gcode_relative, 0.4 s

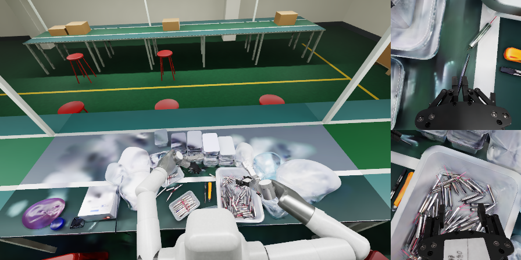R 420 -233 190, 62 23 -75, 35 -94 0, 50. L 579 24 54, 10 -63 -77, -99 -16 1, 6. Camera -68 36 1161, 69 1 -72, -2 -100 -3

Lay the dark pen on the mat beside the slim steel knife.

T1 G91 G1 X0.0 Y0.0 Z0.0 A0.0 B0.0 C0.0 S49.6
T2 G91 G1 X0.2 Y0.3 Z3.7 A-0.1 B-0.1 C0.2 S0.0
